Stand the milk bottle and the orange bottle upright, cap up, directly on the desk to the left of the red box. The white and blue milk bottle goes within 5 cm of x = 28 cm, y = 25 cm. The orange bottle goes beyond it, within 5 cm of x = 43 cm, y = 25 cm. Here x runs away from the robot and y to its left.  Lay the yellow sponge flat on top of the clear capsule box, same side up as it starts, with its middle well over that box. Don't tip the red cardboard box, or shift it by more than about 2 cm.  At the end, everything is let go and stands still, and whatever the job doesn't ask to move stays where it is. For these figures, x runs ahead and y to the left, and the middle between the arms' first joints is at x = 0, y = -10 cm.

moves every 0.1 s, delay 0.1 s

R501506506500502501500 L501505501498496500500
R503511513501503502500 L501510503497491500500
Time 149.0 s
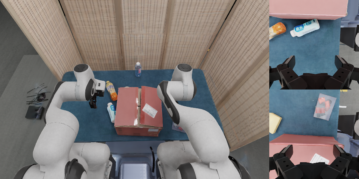C556 R553728376498600499499499400085e554642259 L432725378500600500498500400085e429642259

R507527530501508505500 L502522507493479499500
R510543544501512508500 L504534511489469499500
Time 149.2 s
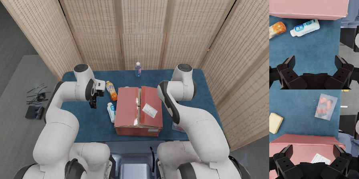C556 R554728379497600502498502400085e555641261 L432726378500600499505499400085e430641260

R514559557500517510500 L505543515485462498500
R517569563499519511500 L506547519483458497500
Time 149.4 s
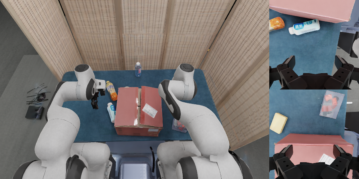C556 R555734386492600506491505401085e555638268 L432731378501600494522494403085e431639266

R519572568498520511500 L506547521482456497500
R519571571498520511500 L506546522482455497500
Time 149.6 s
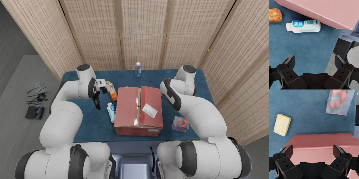C556 R557744395486599508481505402085e556635281 L433738380505599486542485410085e432636274

R519568573499518511500 L506544522482455497500
R518567574500517510500 L507543521483455497500
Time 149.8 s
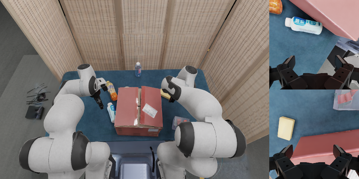C556 R559751402482598509473504404085e557634292 L434742381508598481556479420085e432634282

R517565573501516510500 L507542521483455497500
R515564572501516509500 L507542520483454498500
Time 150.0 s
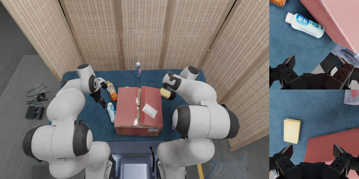C556 R562762414476596513461503408085e557635311 L434750384517595475576471441085e431633294

R513556563501513508500 L507542520483454498500
R512549555501511506500 L507543520483455498500
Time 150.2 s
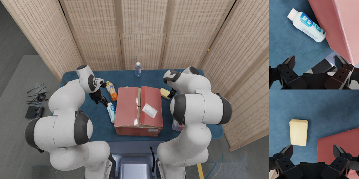C556 R564770423473595516454502411085e557639323 L435755386524593472586467462085e430634302

R510537542501508505500 L507543520484456497500
R508528532501506504500 L506544520484456497500
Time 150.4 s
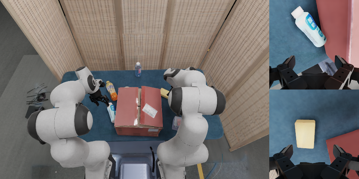C556 R565775428472594517450501413085e557642331 L436760388529591471591464479085e429634307

R506517520501504502500 L504540518486461498500
R503509513 L503535516487467498500
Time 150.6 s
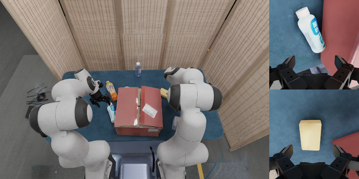C556 R566779433471594518447500415085e558645337 L437767390538588471592462507085e427636316

R501505507 L502527513490475498500
R500503505 L502520512492480499500
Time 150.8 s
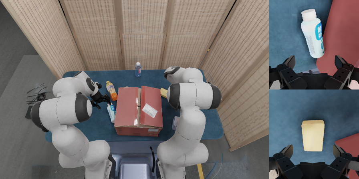C556 R566779434471594518447500415085e558645338 L437771391542586472591462518085e426637319

R500504504 L501513510495486499500
R500504503 L501507508497491499500
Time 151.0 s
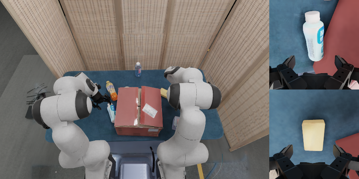C556 R566779434471594519447500415085e558646338 L438774392545585472589463528085e425638323

R500505503 L500504506499494499500
R501505502 L500503505499496499500
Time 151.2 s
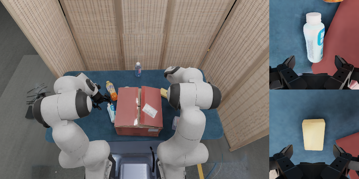C556 R566779434470594519446500416085e558646338 L438774393545585473588463529085e425639324

R501504502 L500503504499496500500
R501503501 L500503504499496500500
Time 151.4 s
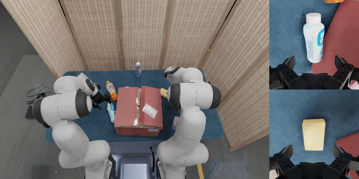C556 R566780435470594519446500416085e558646338 L438774393545585473588463530085e425639324

L499503503499497500500
L499503502
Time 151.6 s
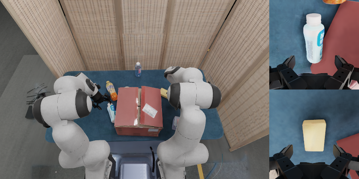C556 R566780435470594519446500416085e558646339 L438774394546585474587463532085e425639324

L499503501
L500502501
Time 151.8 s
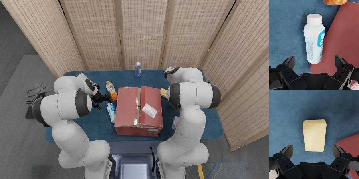C556 R566780435470594519446500416085e558646339 L438775394546585474587463533085e425639324

hold
hold
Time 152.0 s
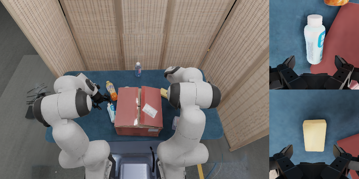C556 R566780435470594519446500416085e558646339 L438775394546585473587463533085e424639325

hold
hold
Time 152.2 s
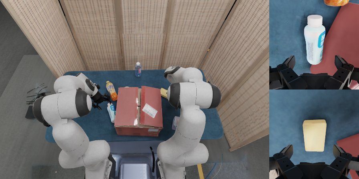C556 R566780435470594519446500416085e558646339 L438775394546585473587463533085e424639325

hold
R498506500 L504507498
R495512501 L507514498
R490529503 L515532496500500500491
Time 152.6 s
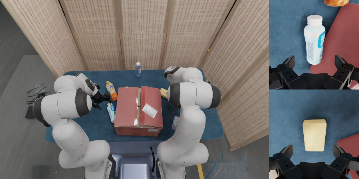C556 R566781435470593520446501416085e558647339 L438776394546585474587463534085e424639326

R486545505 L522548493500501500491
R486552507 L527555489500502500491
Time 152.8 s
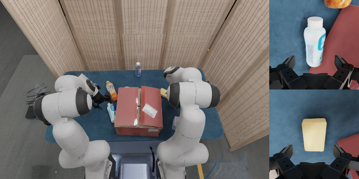C556 R564784435470593520446501416085e558648342 L440780395547585475586463535077e424641329

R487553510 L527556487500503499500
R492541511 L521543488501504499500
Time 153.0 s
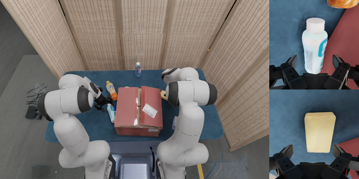C556 R561790435470593520446501416085e557651345 L443787394547585474586464536076e424643333

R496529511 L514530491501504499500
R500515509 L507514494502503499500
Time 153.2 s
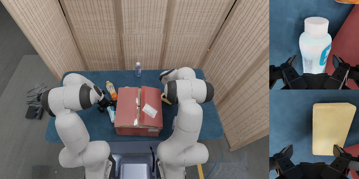C556 R559798436470594519447500415085e557655350 L447795392547584473586464536076e425646339

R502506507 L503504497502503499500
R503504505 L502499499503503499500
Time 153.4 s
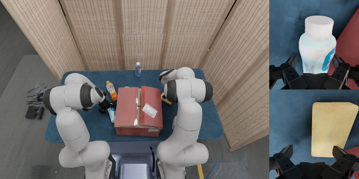C556 R559799437470594519447500416085e557656351 L447797391547584473586464536076e425647340

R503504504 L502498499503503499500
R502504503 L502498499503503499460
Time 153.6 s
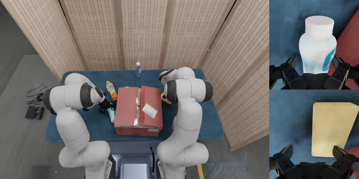C556 R559798437470593519446500416085e557656351 L447797392547584473586464536076e425647340

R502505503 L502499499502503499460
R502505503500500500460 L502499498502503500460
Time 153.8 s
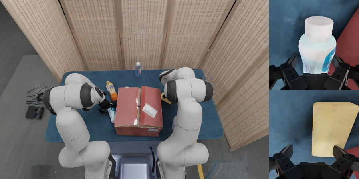C556 R559798437470593519446500416085e558656351 L447797392547584473586463534061e425647340

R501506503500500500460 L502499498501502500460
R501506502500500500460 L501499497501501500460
